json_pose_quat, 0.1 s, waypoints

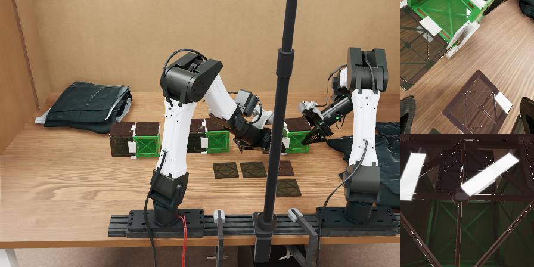R 380 -183 43, -5 75 -66, 100 9 2, 78. L 288 -67 58, 23 -71 -66, -69 -60 40, 91. Camera -862 171 862, 84 -1 -54, -1 -100 0
{"right": {"position": [0.380, -0.183, 0.043], "rotation": [0.300, -0.612, -0.673, -0.285], "gripper": 0.078}, "left": {"position": [0.288, -0.067, 0.058], "rotation": [0.325, 0.858, -0.310, 0.250], "gripper": 0.091}}

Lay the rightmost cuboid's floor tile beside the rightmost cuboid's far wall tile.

{"right": {"rotation": [0.303, -0.612, -0.675, -0.281], "gripper": 0.068}, "left": {"position": [0.331, -0.082, 0.071], "rotation": [0.297, 0.778, -0.481, 0.274], "gripper": 0.092}}
